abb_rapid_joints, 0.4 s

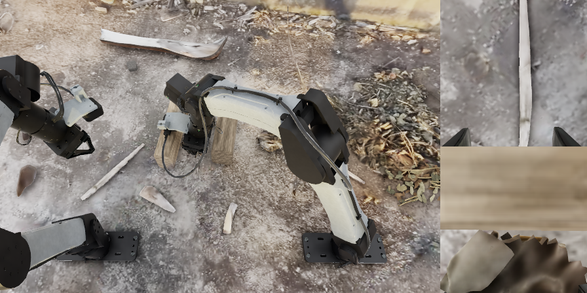R joints 52 129 106 -57 -6 -30, 280 74 40, 2 20 -98, 99 -13 -1, 58. L joints 14 70 65 -77 11 53, 213 329 163, 17 -15 -97, -64 -77 1, 47. Camera -80 -6 711, 46 1 -89, 1 -100 -1
T_ROB_R: MoveAbsJ [51.8,129.0,105.6,-57.1,-6.2,-30.1], vmax, fine, tool0;
T_ROB_R: g_MoveTo 57.8;
T_ROB_L: MoveAbsJ [13.7,70.0,64.5,-76.7,10.9,52.6], vmax, fine, tool0;
T_ROB_L: g_MoveTo 46.9;

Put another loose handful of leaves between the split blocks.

T_ROB_R: MoveAbsJ [51.9,130.5,105.8,-56.5,-6.2,-30.0], vmax, fine, tool0;
T_ROB_R: g_MoveTo 52.8;
T_ROB_L: g_MoveTo 46.1;
